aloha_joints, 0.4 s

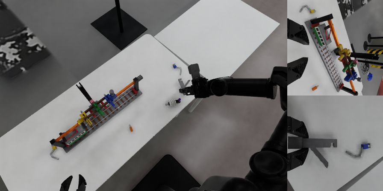R joints 133 -95 -93 -101 -122 11 -33, 403 -501 44, 41 -17 -90, -49 -87 -6, 22. L joints -96 102 -116 -141 79 23 7, 408 227 269, 67 -48 -56, -59 -81 -1, 26. Camera 242 6 1053, 28 -27 -92, -69 -72 0
[-1.675, 1.775, -2.025, -2.462, 1.376, 0.406, 0.119, 0.31, 2.325, -1.656, -1.629, -1.757, -2.135, 0.184, -0.579, 0.26]

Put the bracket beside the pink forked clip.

[-1.675, 1.775, -2.025, -2.462, 1.376, 0.406, 0.119, 0.33, 2.301, -1.607, -1.651, -1.815, -2.154, 0.211, -0.610, 0.00]
